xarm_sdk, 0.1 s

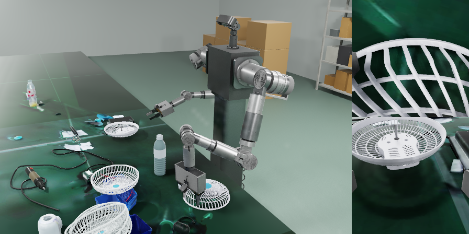R 373 -419 116, 93 0 -37, -1 -100 -1, 80. L 430 469 31, -7 -2 -100, 35 -94 0, 80. Camera 934 1681 901, -32 -88 -34, -94 34 0
right.set_servo_cartesian([372.7, -419.4, 115.6, -178.6, -68.0, -1.7])
right.set_gripper_position(850)
left.set_servo_cartesian([430.2, 468.8, 30.8, -179.9, 4.0, 20.5])
left.set_gripper_position(850)

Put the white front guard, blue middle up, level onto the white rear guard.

right.set_servo_cartesian([372.7, -419.4, 115.6, -178.4, -68.0, -1.8])
left.set_servo_cartesian([417.1, 462.7, 29.8, -179.8, 4.3, 20.3])
